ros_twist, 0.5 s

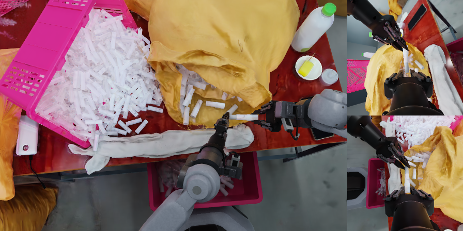R 450 -165 155, 22 38 -90, 97 -15 17, 19. L 463 -84 151, 68 -44 -59, -61 11 -79, 23. Camera 241 120 1144, 24 -3 -97, -12 -99 0

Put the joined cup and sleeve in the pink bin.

right_twist: {linear: {x: 0.000, y: 0.000, z: 0.000}, angular: {x: 0.00, y: 0.00, z: 0.00}}
right_gripper: {position: 0.000}
left_twist: {linear: {x: 0.004, y: 0.020, z: 0.000}, angular: {x: 0.00, y: -0.01, z: 0.01}}
left_gripper: {position: 0.000}
